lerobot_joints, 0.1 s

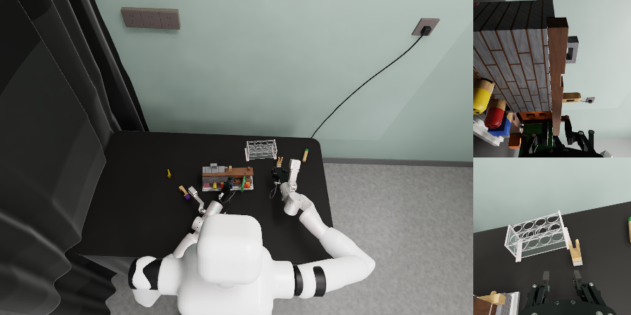R joints 28 55 -52 -105 80 4 -35, 554 -230 116, 90 13 -43, 3 -97 -22, 35. L joints 3 14 35 -99 -97 -12 -2, 476 2 134, 91 -42 1, 0 0 100, 24. Camera -137 -11 1309, 53 0 -85, 3 -100 3
{"right_j1.pos": 28.2, "right_j2.pos": 55.2, "right_j3.pos": -52.5, "right_j4.pos": -105.2, "right_j5.pos": 79.6, "right_j6.pos": 4.3, "right_j7.pos": -35.3, "right_grip.pos": 49, "left_j1.pos": 3.2, "left_j2.pos": 14.0, "left_j3.pos": 35.4, "left_j4.pos": -99.3, "left_j5.pos": -96.9, "left_j6.pos": -11.5, "left_j7.pos": -2.1, "left_grip.pos": 34}

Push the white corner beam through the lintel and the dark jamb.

{"right_j1.pos": 31.8, "right_j2.pos": 50.8, "right_j3.pos": -53.3, "right_j4.pos": -97.5, "right_j5.pos": 75.9, "right_j6.pos": 9.9, "right_j7.pos": -33.8, "right_grip.pos": 50, "left_j1.pos": 3.2, "left_j2.pos": 14.0, "left_j3.pos": 35.4, "left_j4.pos": -99.3, "left_j5.pos": -96.9, "left_j6.pos": -11.5, "left_j7.pos": -2.1, "left_grip.pos": 34}
